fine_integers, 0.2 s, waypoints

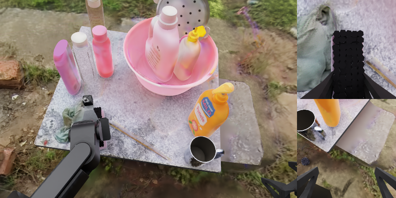R 376 -299 139, 62 25 -75, 36 -93 -1, 99. L 570 204 27, 44 -3 -90, 8 -99 8, 44. Camera 303 108 690, 49 -11 -86, -8 -99 8
37634,-29883,13871,-27643,-5087,-10536,9923,57019,20392,2698,30017,1527,7012,4403

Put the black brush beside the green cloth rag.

37637,-29867,13856,-27640,-5081,-10536,9923,56520,20228,1965,30048,1570,6807,2939
